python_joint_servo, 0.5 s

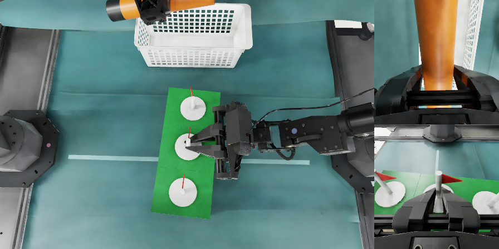R joints 2 5 45 -1 -27 1, -10 6 133, -3 92 -38, 100 3 0, 7. L joints 37 13 -7 0 61 37, 312 63 201, 23 -32 -92, -97 -5 -22, 46. Camera -129 4 690, 29 2 -96, 2 -100 -1
right.servo_j([0.034, 0.082, 0.786, -0.024, -0.473, 0.016])
right.gripper.move(0.007)
left.servo_j([0.654, 0.230, -0.120, -0.007, 1.057, 0.644])
left.gripper.move(0.046)

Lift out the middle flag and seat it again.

right.servo_j([0.034, 0.108, 0.796, -0.022, -0.509, 0.012])
right.gripper.move(0.000)
left.servo_j([0.612, 0.417, -0.319, 0.074, 1.282, 0.618])
left.gripper.move(0.000)
